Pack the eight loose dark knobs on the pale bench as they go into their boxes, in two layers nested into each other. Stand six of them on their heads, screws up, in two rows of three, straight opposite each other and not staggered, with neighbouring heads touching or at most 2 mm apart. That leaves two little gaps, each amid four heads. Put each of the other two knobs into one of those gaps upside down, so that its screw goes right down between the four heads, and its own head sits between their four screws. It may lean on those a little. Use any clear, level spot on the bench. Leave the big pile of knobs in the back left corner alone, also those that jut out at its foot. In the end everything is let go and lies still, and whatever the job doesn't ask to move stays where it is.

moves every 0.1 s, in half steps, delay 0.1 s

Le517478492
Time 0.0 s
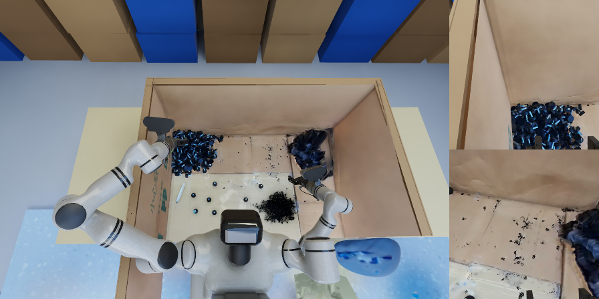C569 R592776323484583554596500528062e585738241 L453718345506582556599499489062e413636261

Le536456485
L513484506e548448482
L521478509506504497500e552450483
L521480509506504497500e555456487
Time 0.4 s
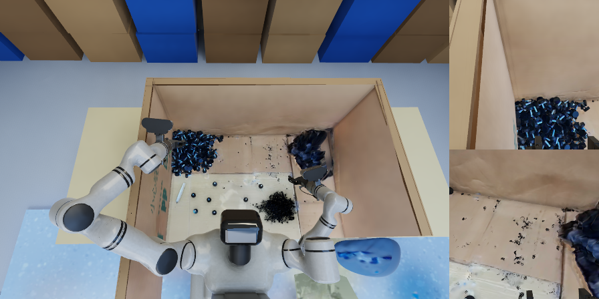C569 R592776323484583554596500528062e585738241 L450720344505584554600500491062e420629259

L523484509504504498500e557462491
L530482510506506497500
L536476518509508495500
L532482512507508495500
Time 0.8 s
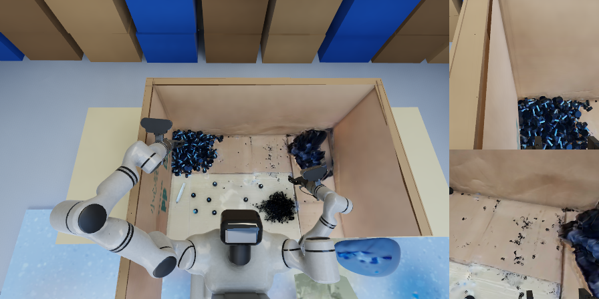C569 R592776323484583554596500528062e585738241 L450720344504584555600501492062e427623257

L513490506
L513490506
L506494503
L502496502
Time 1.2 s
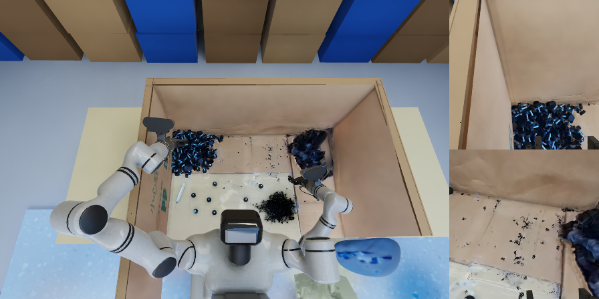C569 R592776323484583554596500528062e585738241 L452718345506583556599499490062e428623257

L502498502
L500500500
hold
hold
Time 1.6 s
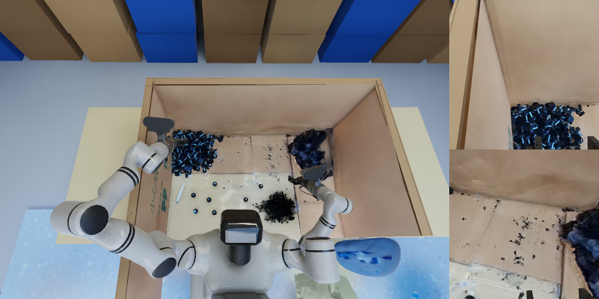C569 R592776323484583554596500528062e585738241 L452718346506582556599499490062e428622257

R490504497498498498460
R479508493496496497460
R452516484491492495472
R433524478489488493490e498502484
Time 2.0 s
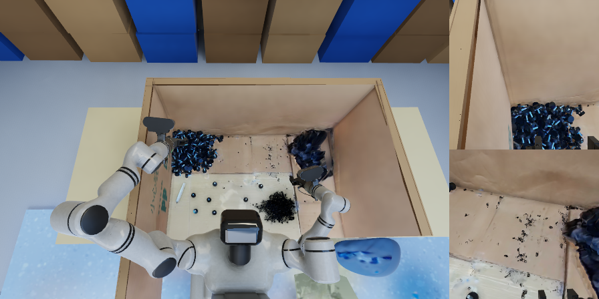C569 R589778322485585551595499530028e584738241 L452718345506582556599499490062e428622257

R407532467485484492500e494502481
R407540453482482486500
R394542441480480488500
R388540429479480491500e478504489
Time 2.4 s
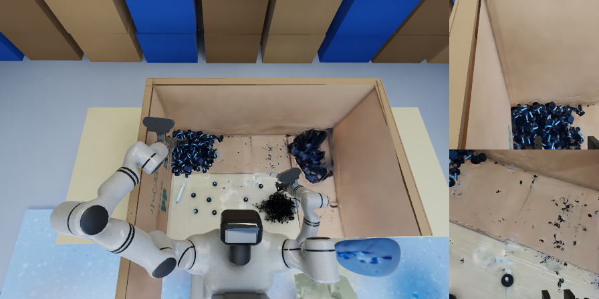C569 R570785314485591539590496543022e580739239 L452718345506582556599499490062e428622257

R393540417479480491500e500500486
R402540409481478490500
R421534419485482492500
R431528432487484496500e505500507
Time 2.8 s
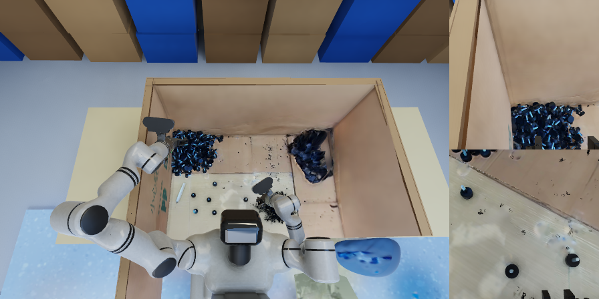C569 R547793297486596523583498556022e577739237 L452718345506582556599499490062e428622257

R458518455492490497500e514498514
R479512476496494497500
R493506491
R496502499e505500509
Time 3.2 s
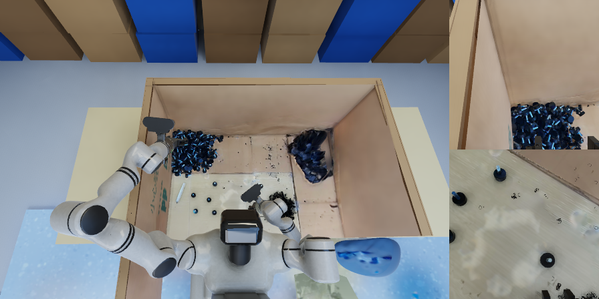C569 R539797288487598517579500561022e578739238 L452718345506582556599499490062e428622257

Re507498509
hold
hold
hold
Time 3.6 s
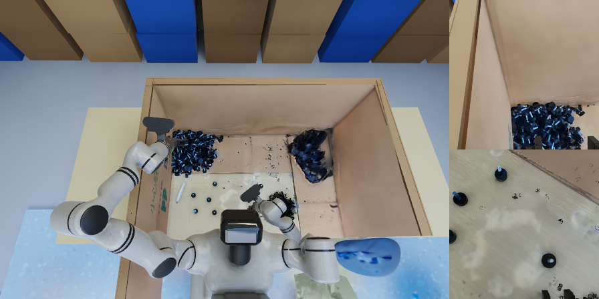C569 R538797288487598517579500561022e579739239 L452718345506582556599499490062e428622257

R495500507
R490500515
R476508533e504496550
R467518544e504492564
R475528541
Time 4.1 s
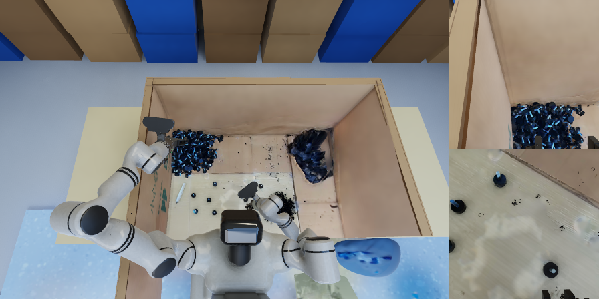C569 R535799292487598516580500560022e579739244 L452718345506582556599499490062e428622257

R481538529
R490530513e517492524
R495518505e528490527
R504510503
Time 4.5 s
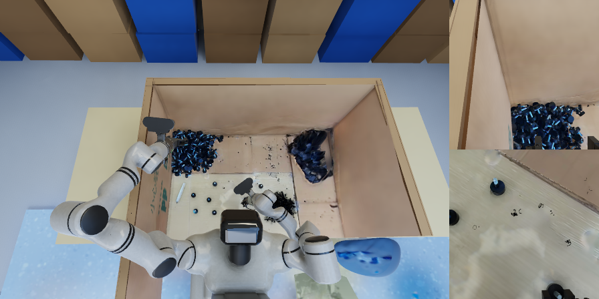C569 R532805297487598517579500561022e580738250 L452718345506582556599499490062e428622257

R502504502
R500502502e519490526
Re526486531
R504500503500496498493
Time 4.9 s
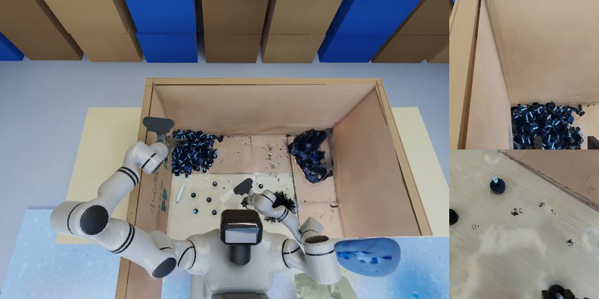C569 R532806297487598517579500561022e583736253 L452718345506582556599499490062e428622257

R502500502500498500493
R500500502500500500481
R500500500500500500484e525482535
R498500500500500500494e525482535
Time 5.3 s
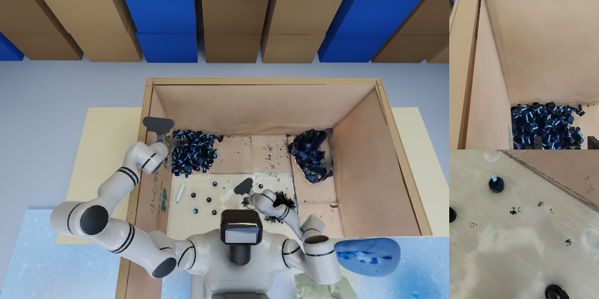C569 R532806297487598516579500561006e585735255 L452718345506582556599499490062e428622257

R507500505
hold
R500502496
hold
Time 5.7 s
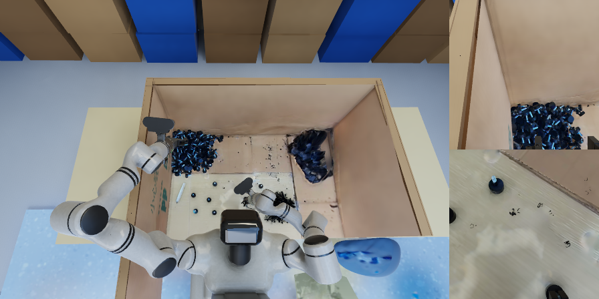C569 R532806297487598517579500562005e587734258 L452718345506582556599499490062e428622257

hold
hold
hold
R500486500
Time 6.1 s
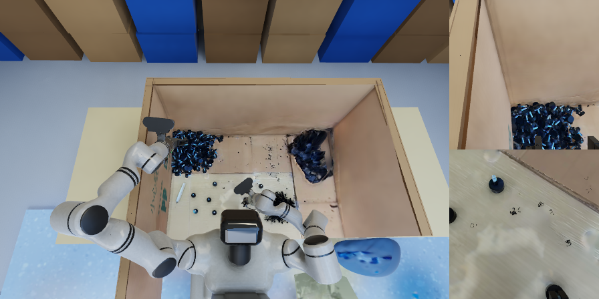C569 R532806297487598516579500562005e588733259 L452718345506582556599499490062e428622257

R500472500
R486456500500504500497
R475446497500508500496e482486547
R436462492500518502496e448490549
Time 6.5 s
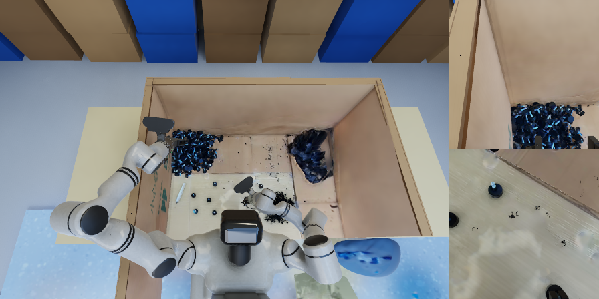C569 R531800297488598516581500559005e585733262 L452718345506582556599499490062e428622257

R414484493500526498496
R377494483500536500496
R352494478500542502496
R363494481502534502496
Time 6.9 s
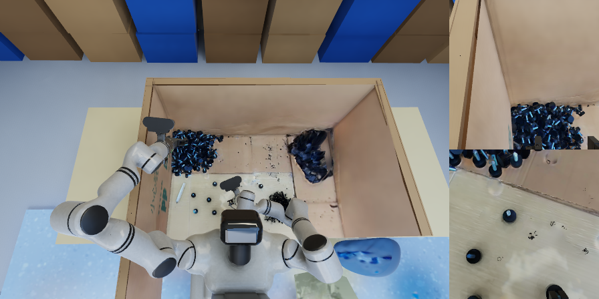C569 R513797295494598518594500534005e568729272 L452718345506582556599499490062e428622257

R384490490506526499496e374374588
R421492494504516500496
R449492498504506501496
R479498497
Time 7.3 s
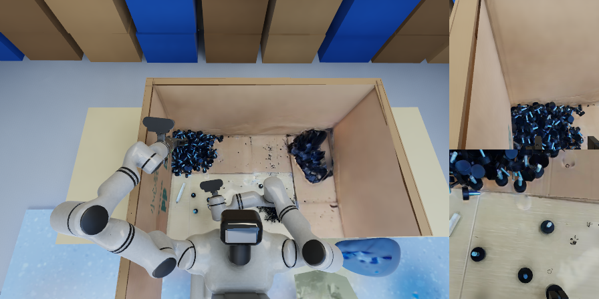C569 R492796293497598520599500515005e547710287 L452718345506582556599499490062e428622257

R491498495e486482504
Re492488503
hold
hold
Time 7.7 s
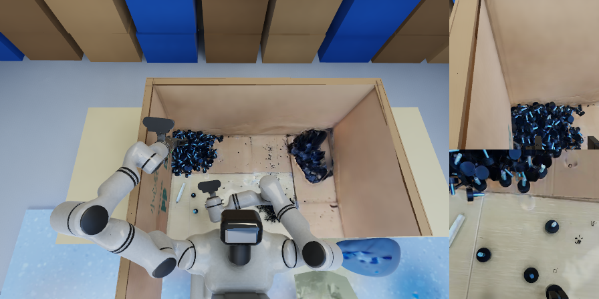C569 R491796292497598521599500514005e544707288 L452718345506582556599499490062e428622257

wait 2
R497508508
R492518517
R492532513
R493542507e476478501
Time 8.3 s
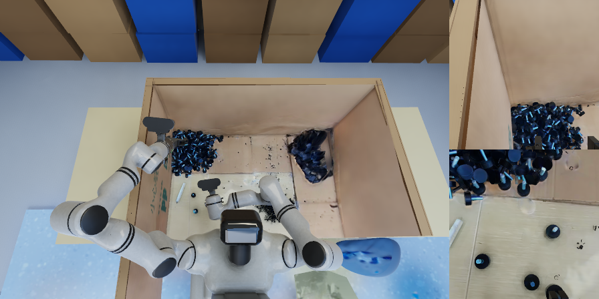C569 R490799295497598521599500514005e543707287 L452718345506582556599499490062e428622257

R494532501e478478501
R497516504
R498510502
R500510498
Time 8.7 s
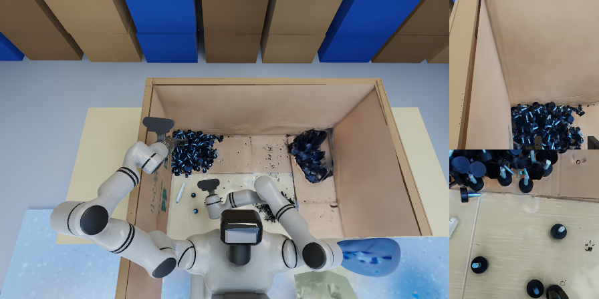C569 R489804296497598521599500514005e540704287 L452718345506582556599499490062e428622257

R500506496e486484502
R500504496e484480502
hold
hold
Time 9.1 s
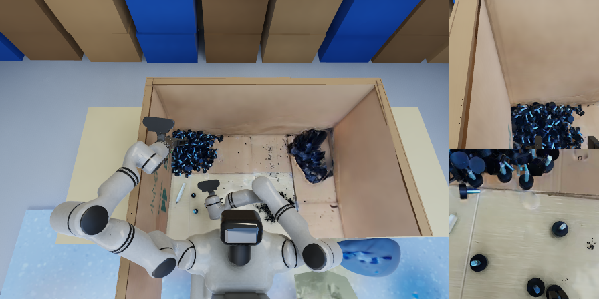C569 R489806295497598520599500514005e539702288 L452718345506582556599499490062e428622257

hold
hold
R498500502
hold
R496500499
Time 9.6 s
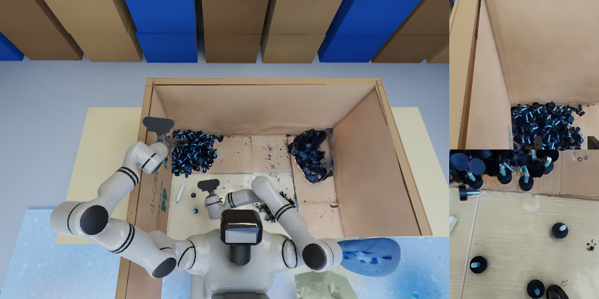C569 R489806296497598521599500514005e538701288 L452718345506582556599499490062e428622257

R494500499e486486498
R494500499e484484498
R496498502
R499500504500502498514
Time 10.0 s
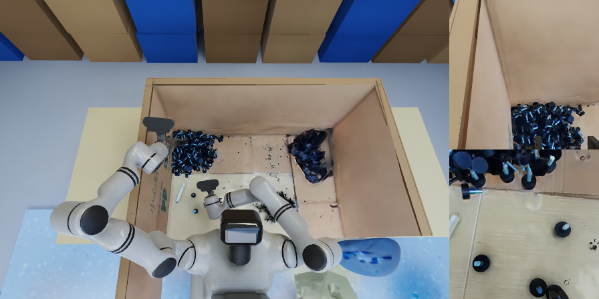C569 R488806295497598520599500514005e537700288 L452718345506582556599499490062e428622257

R500500502500502498513
R500488496500500500510
R500478496
R502466500498500500500
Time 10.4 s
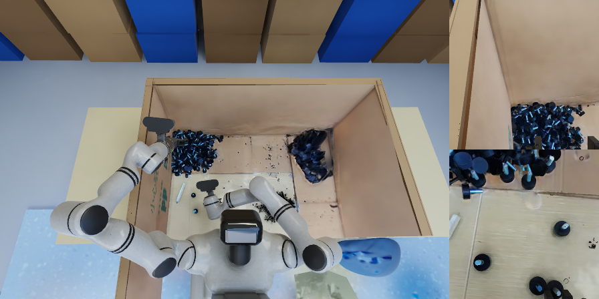C569 R488804295497598520599500514016e537699288 L452718345506582556599499490062e428622257

R503460492
R506474465490502497505e495472509
R509490442481502496505e494482503
R507496429477500497500
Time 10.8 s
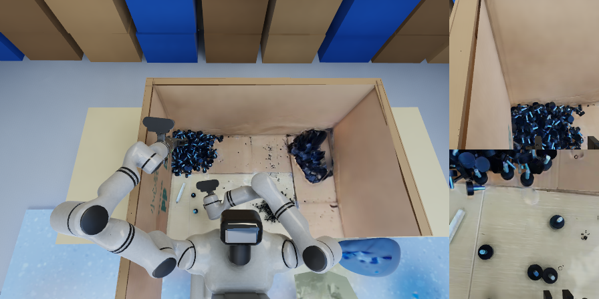C569 R489799289498599514599500514019e537694290 L452718345506582556599499490062e428622257

R507498425477500497500
R507502445483502496500
R505504463490500497500
R502502484
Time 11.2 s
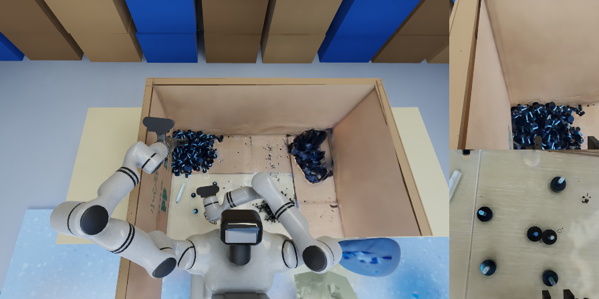C569 R491798277500600502599500514021e537695290 L452718345506582556599499490062e428622257

R499500494e496492500
Re494490501
hold
R499500504
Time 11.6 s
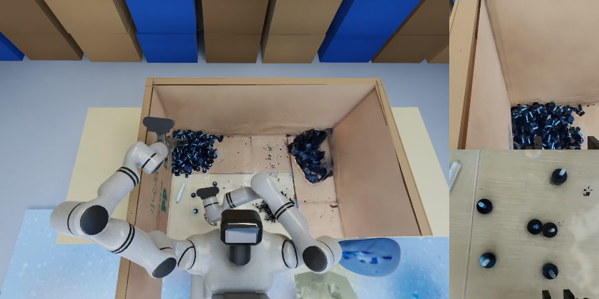C569 R491799275500600500599500514021e537694290 L452718345506582556599499490062e428622257

hold
hold
hold
hold
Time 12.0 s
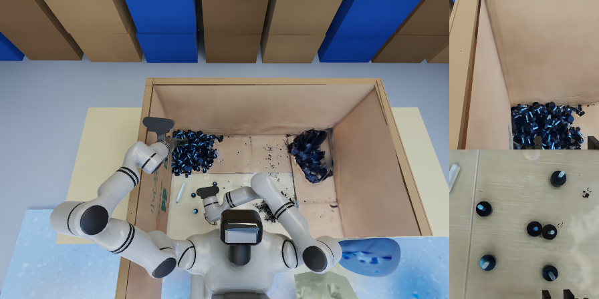C569 R491799275500600500599500514021e536694290 L452718345506582556599499490062e428622257

R499504506
R498510514
R499524520
R499538524
R499532512
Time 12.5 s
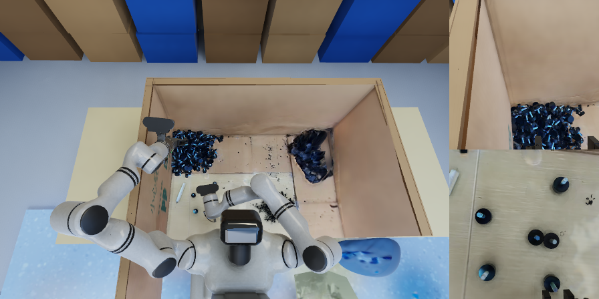C569 R490802279500600501599500514021e536695289 L452718345506582556599499490062e428622257

R500522500
R500514496e494496497
R500508500e494492499
hold
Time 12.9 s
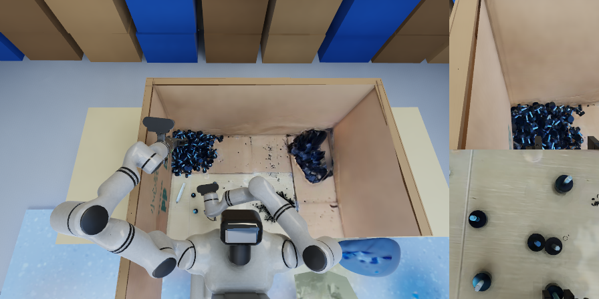C569 R490806280500600500599500514021e536697288 L452718345506582556599499490062e428622257

hold
R500500502500500500494
R500502502500500500494
R500502502500500500481
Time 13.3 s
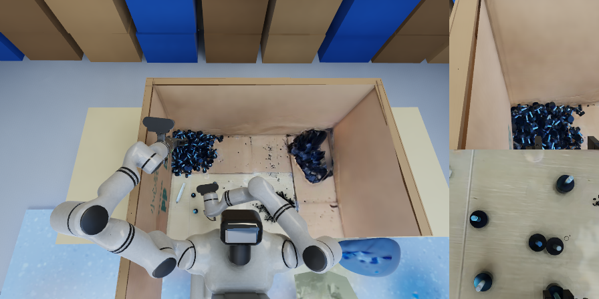C569 R490806280500600500599500514018e535697288 L452718345506582556599499490062e428622257

R502502500500500500484
R500500498500500500494
hold
hold
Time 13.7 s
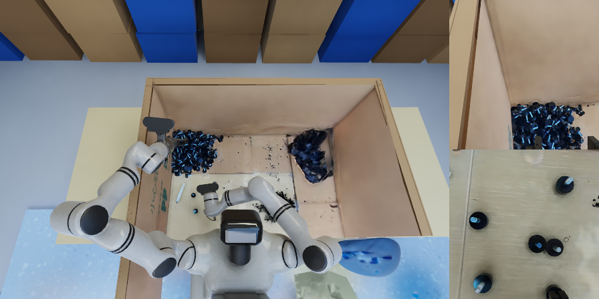C569 R490806280500600500599500514005e535697288 L452718345506582556599499490062e428622257

hold
R500488500
R500474500
R504456516
R509446527
R517462554
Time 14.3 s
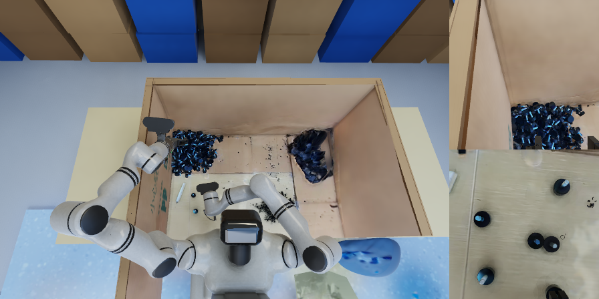C569 R490800281500600499599500514005e537694290 L452718345506582556599499490062e428622257

R523484574
R522496564
R517498542
R508500519
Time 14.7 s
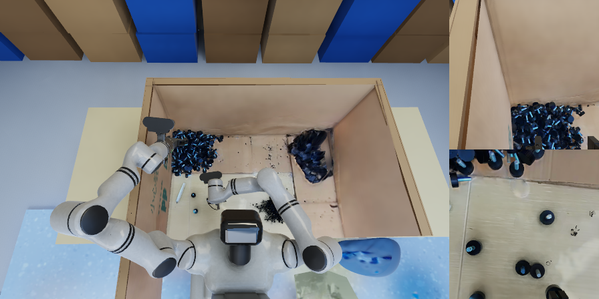C569 R494797292500600500599500515005e541691293 L452718345506582556599499490062e428622257

R505500509
hold
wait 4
R501508508
R500516514
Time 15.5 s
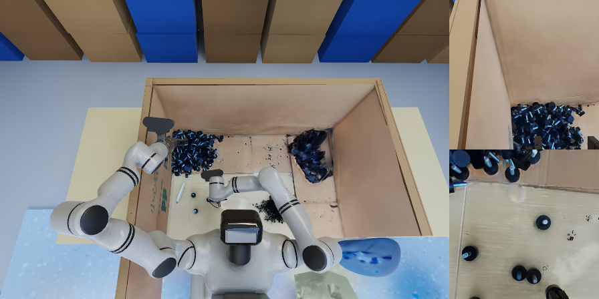C569 R495797294500600500599500514005e542691294 L452718345506582556599499490062e428622257

R499532510
R500544500
R500534496
R498522496
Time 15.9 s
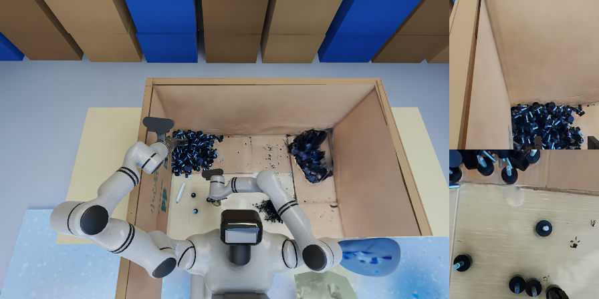C569 R495803296500600500599500514005e542695292 L452718345506582556599499490062e428622257

R498514498
R500510498
R500506500
R500504500
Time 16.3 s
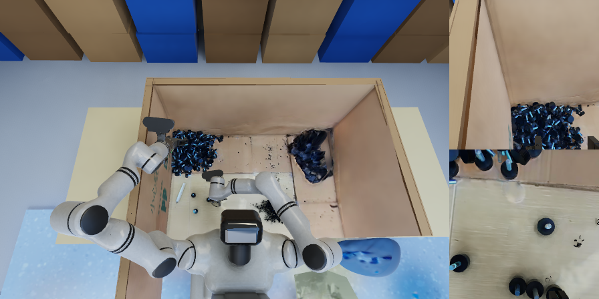C569 R495805296500600500599500514005e541697291 L452718345506582556599499490062e428622257

hold
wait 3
R498502502
R496500502
R494500499
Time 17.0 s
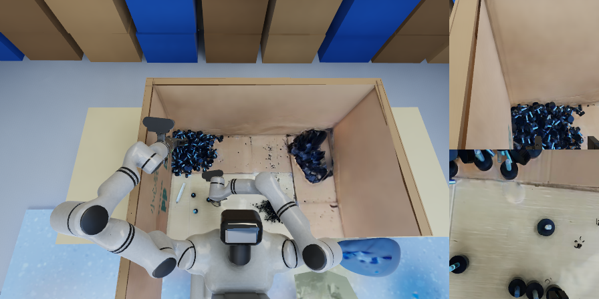C569 R495806296500600500599500514005e541697291 L452718345506582556599499490062e428622257

R494500499
R496500499
hold
R496498499
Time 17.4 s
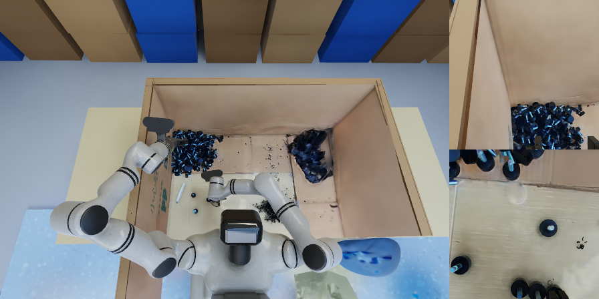C569 R494806296500600500599500514005e540697291 L452718345506582556599499490062e428622257

R496498499
R498500498498500500514
R500500500498500500513
R500486500500502500510
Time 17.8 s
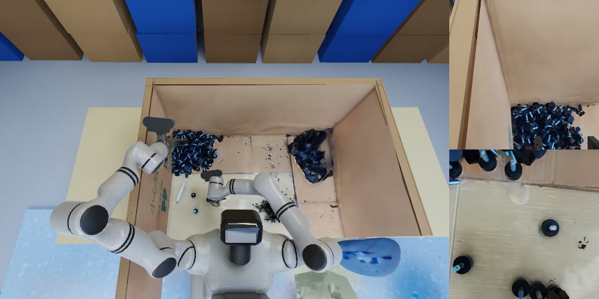C569 R494806296500600500599500514011e540697291 L452718345506582556599499490062e428622257

R502472500
R499462512502492502500
R501458522504486503500
R502474546513466508500
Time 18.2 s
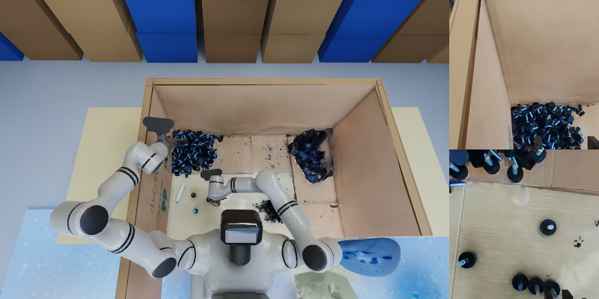C569 R494801296499600500599501517017e542694293 L452718345506582556599499490062e428622257

R502490568522446511500
R503500574523446509500
R503502570521450507500
R502510546515468504500
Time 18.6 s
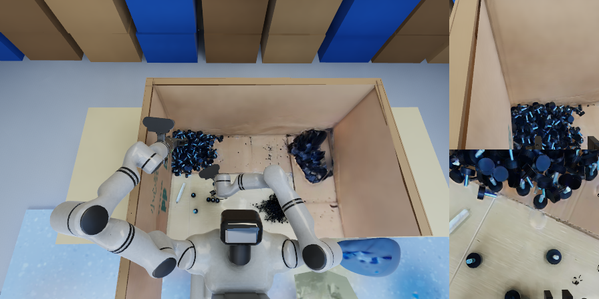C569 R494799308491599512586502552017e548691296 L452718345506582556599499490062e428622257

R503516526508486503500e520526500
R499510508502492502500e514524498
R502506500
hold
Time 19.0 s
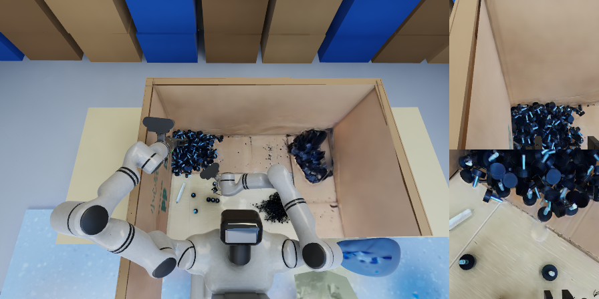C569 R494801313487598516579500561017e551694297 L452718345506582556599499490062e428622257

hold
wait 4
R497500504
R491502511
R482510520
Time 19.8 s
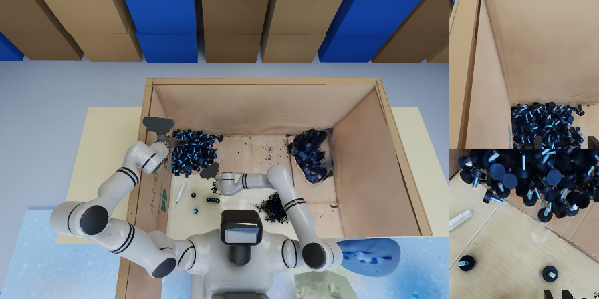C569 R494801314487598516579500561017e551694296 L452718345506582556599499490062e428622257

R475516525
R478518519
R485518508
R492512501
